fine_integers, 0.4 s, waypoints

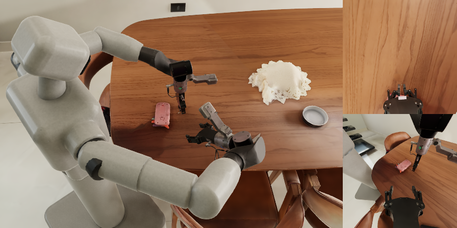R 393 -191 155, -7 82 -57, 100 8 0, 69. L 484 5 36, 4 -1 -100, -40 -92 0, 12. Camera -85 -644 1162, 37 46 -81, 78 -62 0
39320,-19078,15531,-15623,-17028,-8183,6928,48351,509,3621,30710,-6351,722,1184

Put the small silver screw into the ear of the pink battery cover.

39303,-19100,15537,-15606,-17047,-8158,7060,48037,565,737,30818,-6139,-119,1062
